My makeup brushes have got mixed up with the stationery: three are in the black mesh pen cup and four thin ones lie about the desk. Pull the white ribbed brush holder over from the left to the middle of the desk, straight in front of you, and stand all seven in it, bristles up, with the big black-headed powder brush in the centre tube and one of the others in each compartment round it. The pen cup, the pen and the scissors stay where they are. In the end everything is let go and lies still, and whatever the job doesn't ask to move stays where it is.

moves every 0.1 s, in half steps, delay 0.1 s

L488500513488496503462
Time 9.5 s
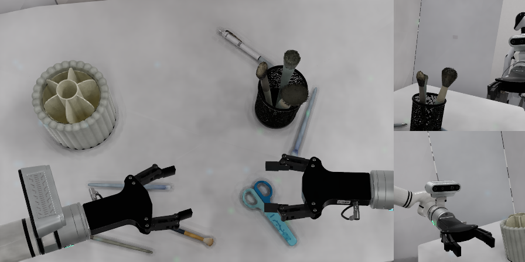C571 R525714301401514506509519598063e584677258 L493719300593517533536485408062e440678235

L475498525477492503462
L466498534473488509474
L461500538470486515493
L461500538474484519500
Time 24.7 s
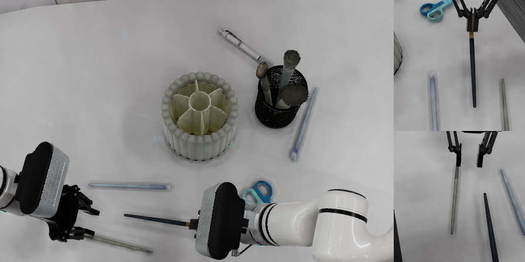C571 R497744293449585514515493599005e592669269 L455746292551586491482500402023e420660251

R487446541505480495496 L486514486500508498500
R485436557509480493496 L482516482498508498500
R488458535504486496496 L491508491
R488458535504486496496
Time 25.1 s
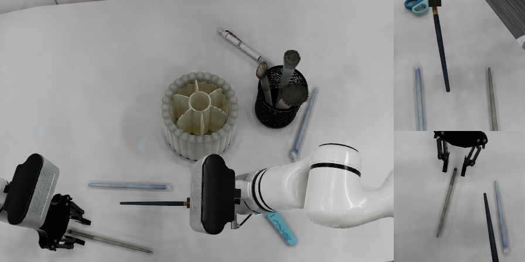C571 R496736300453588510502489599005e589660281 L451749289551585488477500403023e420659252

R489448543507480495496 L504500500
R482434554508478497496
R488456535504486498496e479470526
R486456535504486496496e477472521
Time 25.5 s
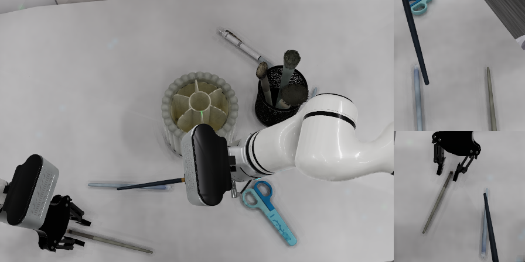C571 R495727308455589507488486598005e585651289 L452749289551585488477500403023e421659252

R487450539505482495496
R480436550508478497496
R486456535506486499496
R486456535506486499496
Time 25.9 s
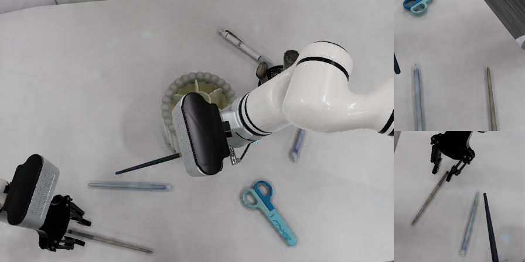C571 R494717317458591505474483595005e579643295 L452749289551585488477500403023e421659252

R487450541506478497496
R484442548508478499496
R485444545510474497496
R486444549513468495496
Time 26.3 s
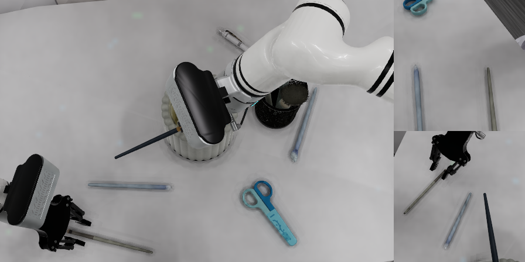C571 R494710325461592502458480589005e573636297 L452749289551585488477500403023e421659252

R483444544514466498496
R485450541514466498496
R488458535514466500496
R486460531516466500496
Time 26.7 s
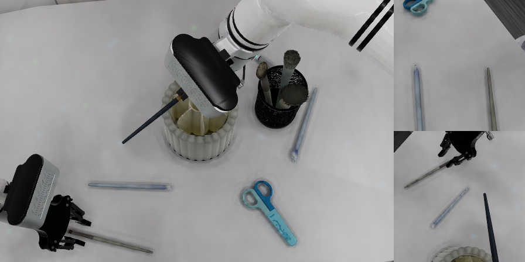C571 R494700335464593501434473570005e564627299 L452749289551585488477500403023e421659252

R487466527516466500496
R487468527518466502496
R489472523518468502496
R491476523518468502496
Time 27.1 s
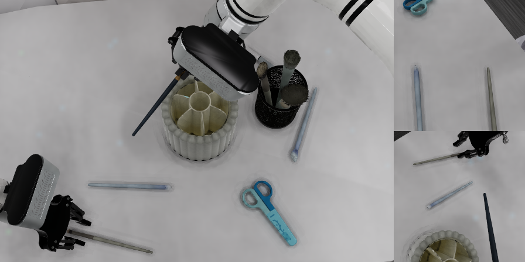C571 R493695339463593502418467547005e559622299 L452749289551585488477500403023e421659252

R491478521520468502496
R492478519520470502496
R493482521522470503496
R495484522524470505496
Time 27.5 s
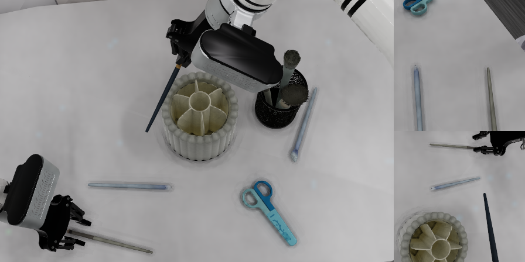C571 R493692343462592506410461521005e560621299 L452749289551585488477500403023e421659252

R496486518524470505496
R500488518524472503496
R496490516526472505496
R498492514526472505496
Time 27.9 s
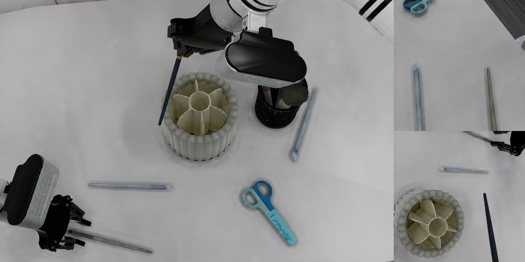C571 R493691345458590511409458496005e565622300 L452749289551585488477500403023e421659252

R502494514526472503496
R500494514528474503496e534528498
R499496512530474504496e539532496
R497498508528474505496
